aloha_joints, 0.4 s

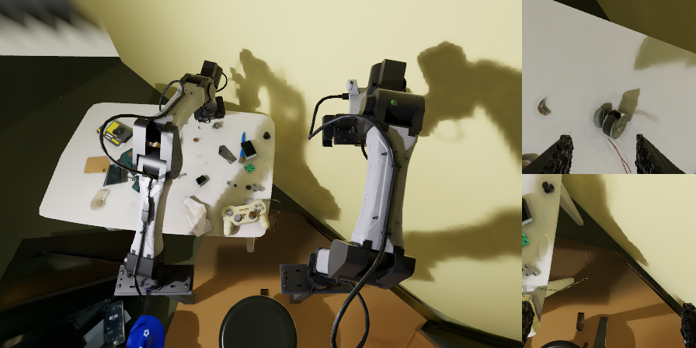R joints -12 77 99 -84 -7 -11, 278 -265 312, 47 3 -88, 1 -100 -3, 94. L joints -15 139 125 -55 -6 -26, 544 103 69, 37 2 -93, 19 -98 6, 42. Camera -137 -45 862, 49 -3 -87, -1 -100 3
[-0.267, 2.426, 2.174, -0.953, -0.113, -0.451, 0.45, -0.216, 1.349, 1.724, -1.469, -0.125, -0.192, 1.00]

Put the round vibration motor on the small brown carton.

[-0.294, 2.465, 2.204, -0.954, -0.166, -0.491, 0.45, -0.216, 1.349, 1.724, -1.469, -0.125, -0.192, 1.00]
